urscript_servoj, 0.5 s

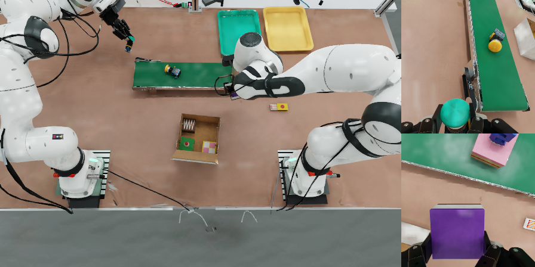R joints -4 -10 52 -144 7 136 29, 301 -201 177, 1 -4 -100, 24 -97 5, 67. L joints 7 47 -15 -77 -26 101 90, 632 329 141, -36 -57 -74, -91 4 41, 40. Camera -224 -12 1124, 33 -2 -95, -1 -100 1
servoj([-0.0672, -0.1717, 0.9091, -2.5209, 0.1253, 2.3816, 0.5042]) # right
rq_move(63) # right
servoj([0.1216, 0.8234, -0.2599, -1.3381, -0.4591, 1.7593, 1.5711]) # left
rq_move(141) # left

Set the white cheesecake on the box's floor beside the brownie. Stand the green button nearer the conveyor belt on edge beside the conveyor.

servoj([-0.0323, -0.1246, 1.0274, -2.4701, 0.1536, 2.3930, 0.7614]) # right
rq_move(106) # right
servoj([0.1796, 0.9000, -0.3493, -1.3003, -0.5605, 1.7763, 1.7686]) # left
rq_move(183) # left
